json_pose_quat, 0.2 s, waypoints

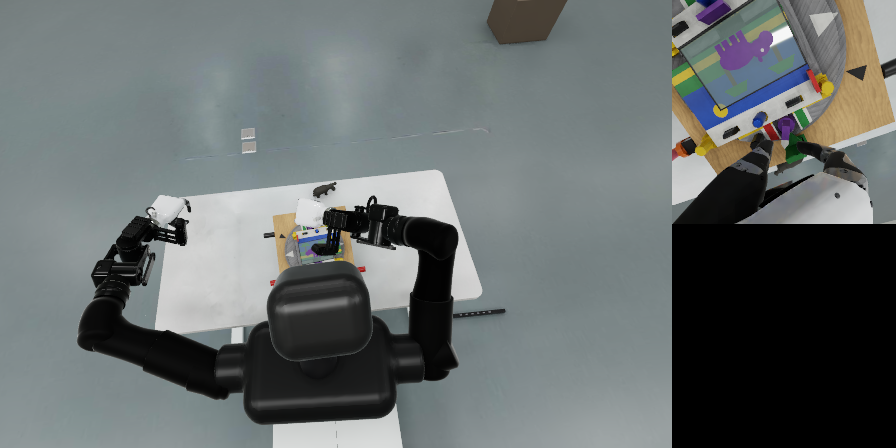R 445 17 181, 30 0 -96, 34 94 10, 22, tips -3 144 197, -3 170 212, -20 118 166, -41 123 160, -62 131 156. L 511 415 175, 27 -24 -93, 92 -20 32, 26, tips 13 119 201, 14 165 216, 27 115 170, 49 119 164, 70 124 158. Camera -108 -35 1151, 49 -3 -87, -8 -100 -1
{"right": {"position": [0.445, 0.017, 0.181], "rotation": [0.147, 0.178, 0.973, 0.026], "gripper": 0.022, "thumb": [-0.003, 0.144, 0.197], "index": [-0.003, 0.170, 0.212], "middle": [-0.020, 0.118, 0.166], "ring": [-0.041, 0.123, 0.160], "little": [-0.062, 0.131, 0.156]}, "left": {"position": [0.511, 0.415, 0.175], "rotation": [0.182, 0.774, 0.605, 0.034], "gripper": 0.026, "thumb": [0.013, 0.119, 0.201], "index": [0.014, 0.165, 0.216], "middle": [0.027, 0.115, 0.170], "ring": [0.049, 0.119, 0.164], "little": [0.070, 0.124, 0.158]}}

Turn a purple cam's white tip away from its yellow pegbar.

{"right": {"position": [0.449, 0.018, 0.168], "rotation": [0.166, 0.173, 0.971, 0.027], "gripper": 0.027, "thumb": [-0.003, 0.145, 0.197], "index": [-0.003, 0.169, 0.212], "middle": [-0.019, 0.118, 0.166]}, "left": {"rotation": [0.182, 0.775, 0.605, 0.034], "gripper": 0.030}}
